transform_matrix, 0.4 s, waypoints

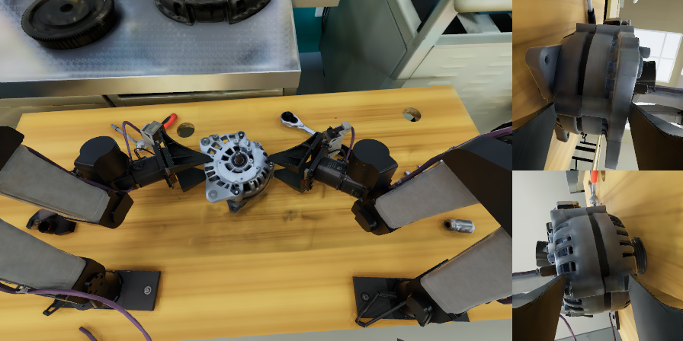R 265 -44 75, 51 84 -21, -14 -16 -98, 62. L 258 117 80, 47 -87 -17, 10 -14 99, 69. Camera 43 -16 541, 41 3 -91, 3 -100 -3
right matrix: 0.851 -0.137 0.508 0.265 -0.525 -0.163 0.835 -0.044 -0.032 -0.977 -0.211 0.075; gripper: 0.062
left matrix: 0.879 0.099 0.467 0.258 0.477 -0.136 -0.868 0.117 -0.022 0.986 -0.166 0.080; gripper: 0.069

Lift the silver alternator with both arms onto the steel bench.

right matrix: 0.859 -0.079 0.506 0.265 -0.512 -0.109 0.852 -0.042 -0.012 -0.991 -0.135 0.106; gripper: 0.023
left matrix: 0.887 0.001 0.461 0.256 0.459 -0.100 -0.883 0.116 0.046 0.995 -0.089 0.113; gripper: 0.029
